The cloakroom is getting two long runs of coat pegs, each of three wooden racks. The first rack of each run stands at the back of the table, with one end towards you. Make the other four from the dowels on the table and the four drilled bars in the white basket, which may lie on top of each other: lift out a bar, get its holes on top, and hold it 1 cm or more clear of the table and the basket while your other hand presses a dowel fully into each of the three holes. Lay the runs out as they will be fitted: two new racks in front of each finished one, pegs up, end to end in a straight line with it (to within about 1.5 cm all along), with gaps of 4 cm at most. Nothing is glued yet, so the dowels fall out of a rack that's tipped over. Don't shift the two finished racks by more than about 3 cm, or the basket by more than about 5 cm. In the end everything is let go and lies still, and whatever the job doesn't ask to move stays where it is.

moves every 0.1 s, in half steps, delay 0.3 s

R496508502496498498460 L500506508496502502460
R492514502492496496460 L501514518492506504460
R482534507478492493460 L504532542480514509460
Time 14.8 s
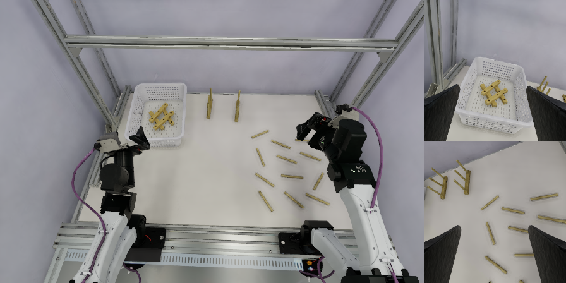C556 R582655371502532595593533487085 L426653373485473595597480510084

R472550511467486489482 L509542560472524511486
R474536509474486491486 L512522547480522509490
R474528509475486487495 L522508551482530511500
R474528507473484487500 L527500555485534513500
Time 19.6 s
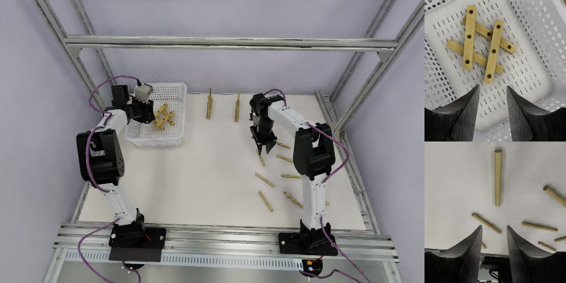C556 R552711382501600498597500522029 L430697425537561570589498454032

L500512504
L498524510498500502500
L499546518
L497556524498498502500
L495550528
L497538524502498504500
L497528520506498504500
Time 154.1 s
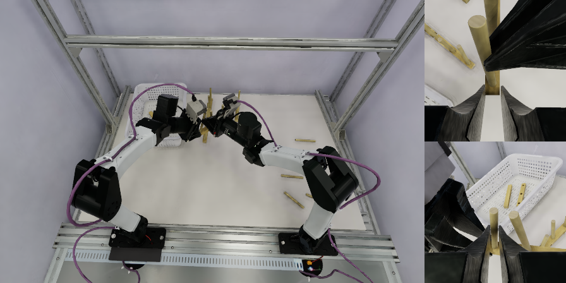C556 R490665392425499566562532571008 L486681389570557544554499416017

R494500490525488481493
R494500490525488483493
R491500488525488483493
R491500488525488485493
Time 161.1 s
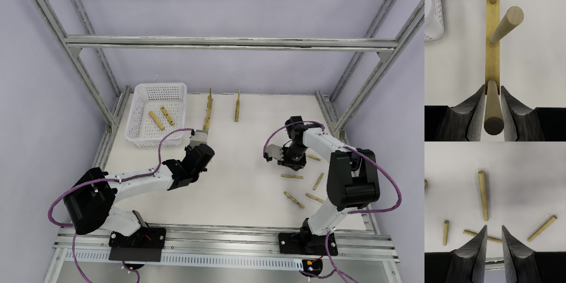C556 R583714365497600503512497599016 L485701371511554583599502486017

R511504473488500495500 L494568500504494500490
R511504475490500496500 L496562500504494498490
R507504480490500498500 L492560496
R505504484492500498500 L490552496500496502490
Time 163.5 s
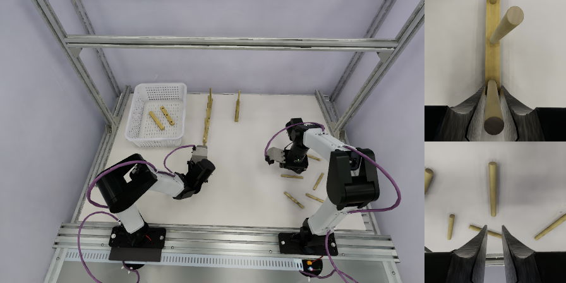C556 R586715361500600498512502599016 L485725371510555583599500488017

L496502500
L496502498
L496502498
L496502498
L496502498498500502528
L496502498498500502528
L498502498498500502526
hold
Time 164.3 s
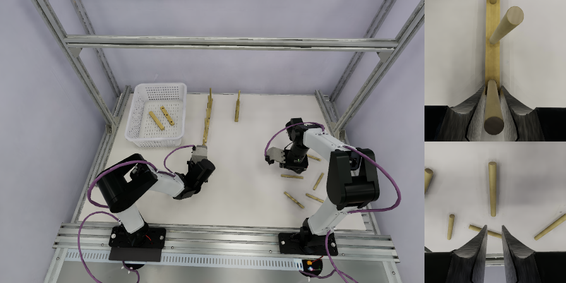C556 R586715362500600498512502599016 L485725372509555583599501489018

hold
hold
hold
hold
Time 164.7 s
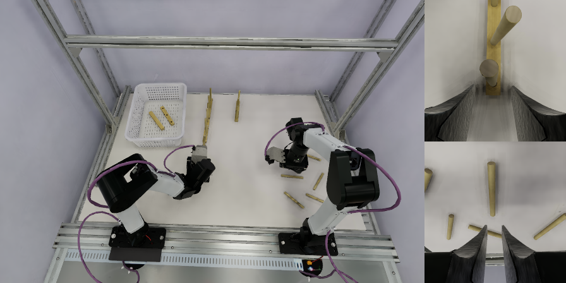C556 R586715362500600499512501599016 L484725372509554583599501489044

hold
L499490488
L497478478
L495444468
L496410462
L503366474504498496500
L507338488508496492500
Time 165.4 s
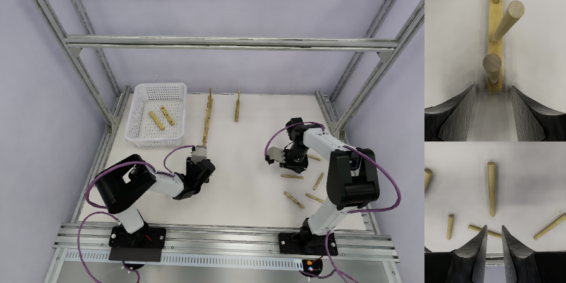C556 R586715362500600499512501599016 L483724369508557582599504488044

L506328496506496494500
L496332492504496498500
L478352511
L465368532500494504500
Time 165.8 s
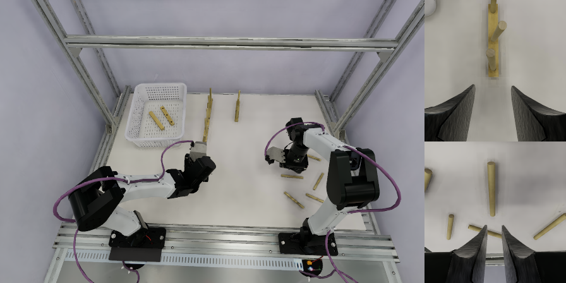C556 R586715362500600499512501599016 L485703366510556582599500487044

L455412558498494504500
L451448574
L458474580498502502500
L481482563500506500500
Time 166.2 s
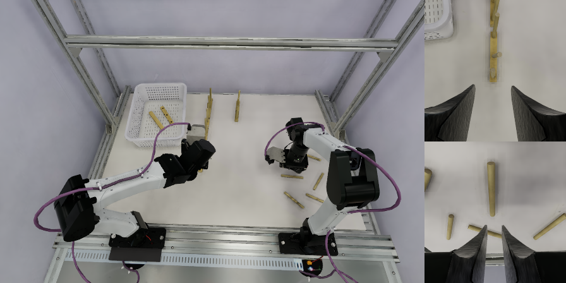C556 R586715362500600499512501599016 L481683369506555583600501492044

L495476570504508496500
L500466580508510492500
L493458598510508490500
L496456588514506489500
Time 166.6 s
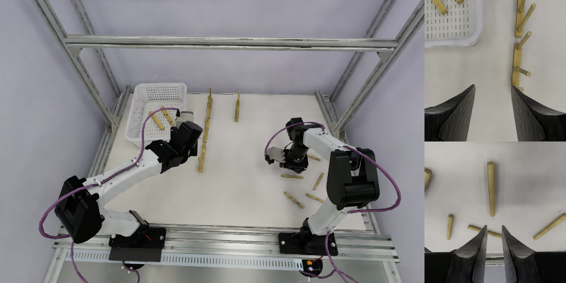C556 R586715362500600499512501599016 L472684377500560580600505497044

L500458590516508489500
L502460592516510489500
L493462606516508489500
L494460594518506489500
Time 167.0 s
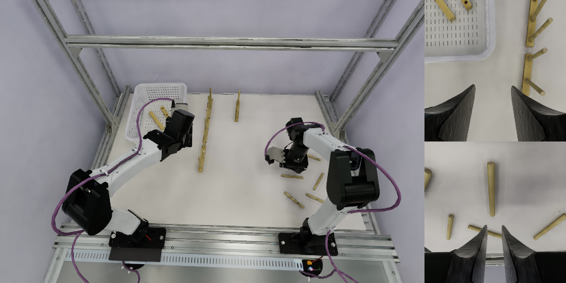C556 R586715362500600499512501599016 L466685387498563577600506498044

L494464594518506491500
L496468596520508491500
L489472611520506491500
L488472597520506491500
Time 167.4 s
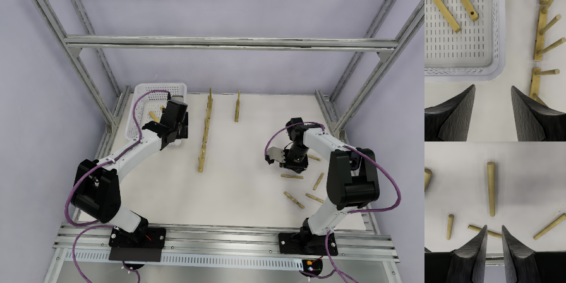C556 R586715362500600499512501599016 L462687397497565576600505500044

L492476594520506493500
L495476598522508493500
L489482611522506493500
L490480597522506493500
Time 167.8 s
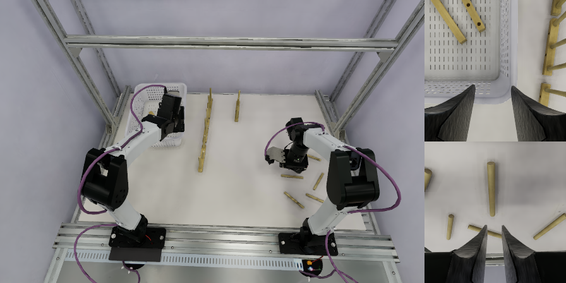C556 R586715362500600499512501599016 L457691407495567574600505502044

L486484595522504493500
L489482599524506493500
L485486613524506493500
L487482601524504495500
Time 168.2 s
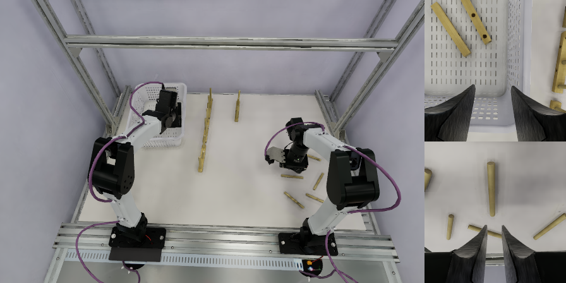C556 R586715362500600499512501599016 L453697416494568573600505503044

L486488597522504495500
L488490595524506495500
L487492605524506495500
L484508595524506495500
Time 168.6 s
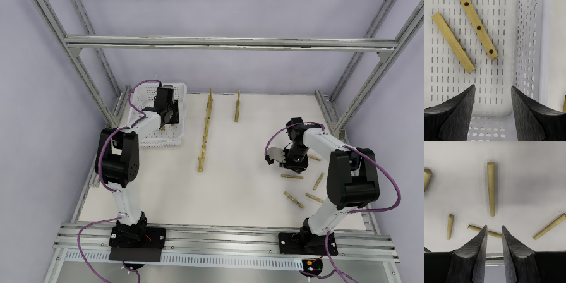C556 R586715362500600499512501599016 L448703425493568573600504505044

L490512579522506497500
L499504564524506497500
L507496556524508497500
L508490550526508497500
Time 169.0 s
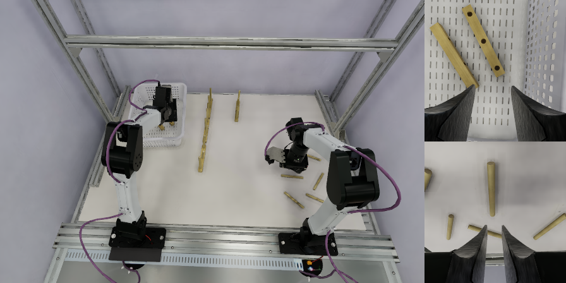C556 R586715362500600499512501599016 L445709433493568573600504506044

L508490544524506497500
L506494538522506497500
L505500532518506497500
L505498528516506497500
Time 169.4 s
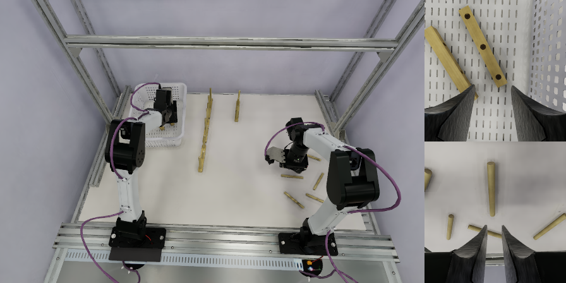C556 R586715362500600499512501599016 L445714436494566574600503506044

L505498526516506497500
L505496526516506497500
L505498526516506497500
L505498526516506497500
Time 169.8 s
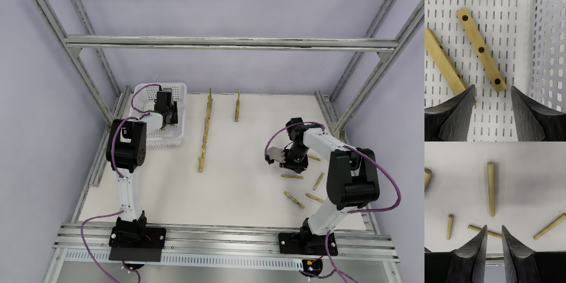C556 R586715362500600499512501599016 L445717437494566575600503506044

L505492526516506497500
L505486526516506497500
L505482526516506497500
L505480526516506497500
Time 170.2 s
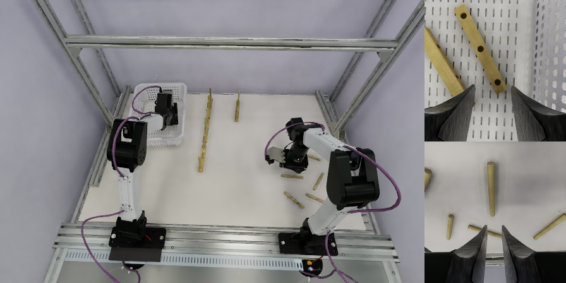C556 R586715362500600499512501599016 L445719437494566575600503506044

L505482526514506497500
L503484524514506497500
L501486520512504499500
L501488514508502500500
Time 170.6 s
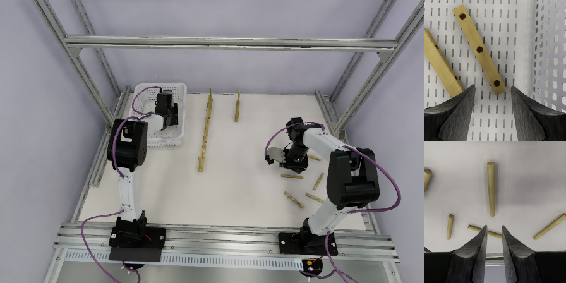C556 R586715362500600499512501599016 L445719437495564576600502505044

L500492508
L502496504
hold
hold
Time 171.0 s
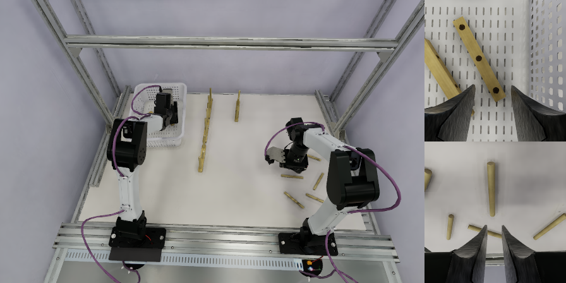C556 R586715362500600499512501599016 L445717440497561579600502503044

hold
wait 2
R500514498500500500512 L500506500
R500530498500500500512 L500516500500502500500
R500542496500500500509 L500522500
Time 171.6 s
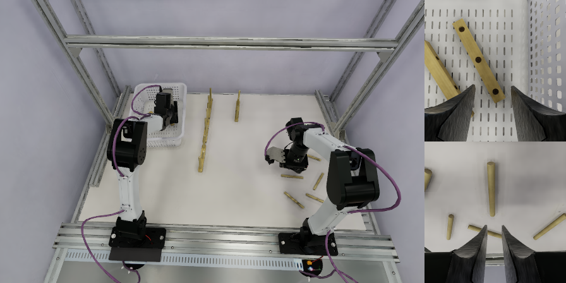C556 R586715362500600499512501599016 L446717440497561579600502503044

R500552490 L502524502
R499554486 L500524500500504500500
R499546488 L500520498
R500538490 L500518496
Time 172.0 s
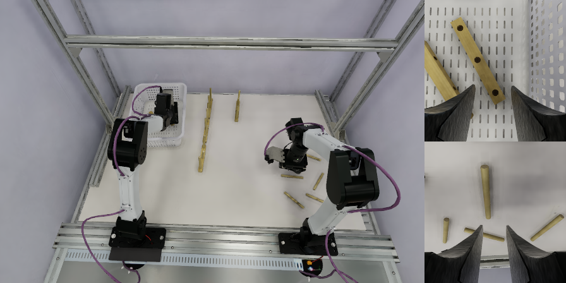C556 R586718363500600501512499599027 L446719440497561579600502502044

R500534490 L498516496
R501534488 L498516496
R501536484 L498518496500502500500
R501536482 L498518496
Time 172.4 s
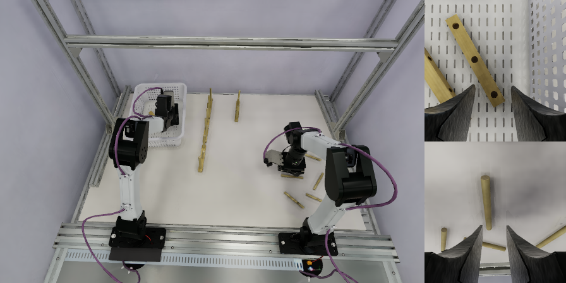C556 R585722363500600501512499599027 L446722440498561579600502501044

R501528482 L498516496
R501522484 L498510496
R501516484 L496508496
R501516482 L496506496
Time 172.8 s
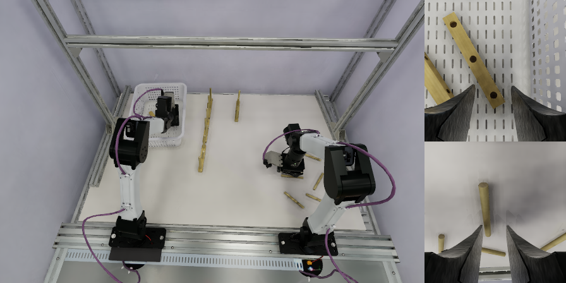C556 R585725363500600501512499599027 L446723440499561579600502501044

R501516480494500500500 L496506496
R501516480494500500500 L496506496
R501514482494500500500 L498504498
R501508488
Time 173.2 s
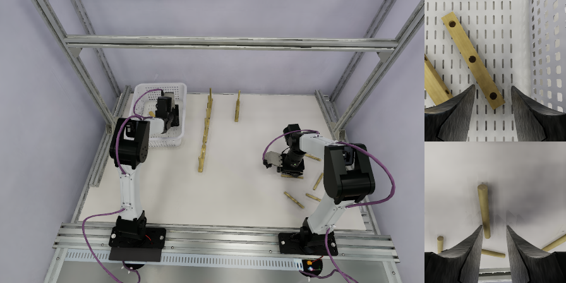C556 R585725363500600501512499599027 L446724440499561580600502500044

R500504496
hold
hold
hold
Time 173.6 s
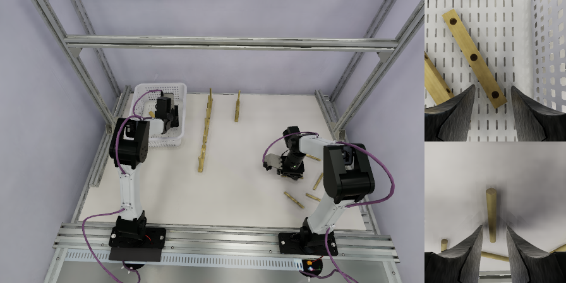C556 R585727361500600499512501599027 L446724440499561579600502500044

R500500500500500500473 L502500500500502500460
R500500500500500500473 L500500498500502500460
R500500500500500500483 L500500500500502500468
R500500500500500500493 L500500500500500500483
R500500500500500500493 L500500500500500500483
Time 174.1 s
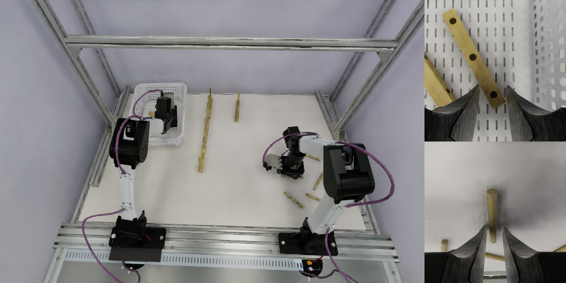C556 R585727361500600499512501599008 L446724440499561579600501500018

R500500500500500500493 L500500500500500500483
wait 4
R500484500 L500486500
R500470500 L500472500
R498434502500502504493 L500436500
R494400506502504508493 L500400500
R481376519509510522493 L500356500
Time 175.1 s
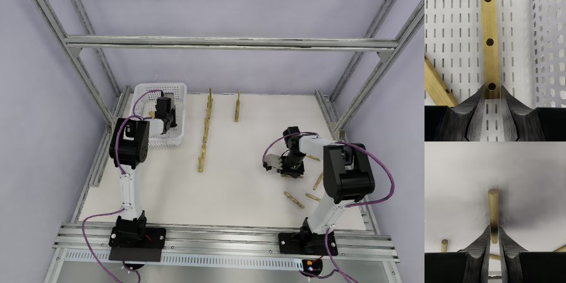C556 R585727361500600498512502599008 L446724440500561580600502499018

R483398517511508520493 L500358506
R476408507507514530493 L501326512510500498490
R474428497501514532493 L500336506508500498490
R470428503502516536493 L500346498
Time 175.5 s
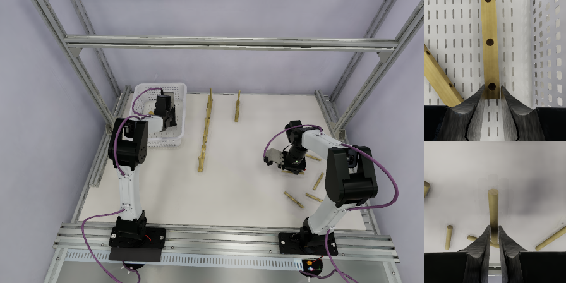C556 R584717363495600500513501599008 L446720439499564577600502499018

R468422511508516538493 L500350494
R472436509509512530493 L500380490
R466428510510514534493 L513374471504508500490
R461418512512516539493 L526364453504518500490
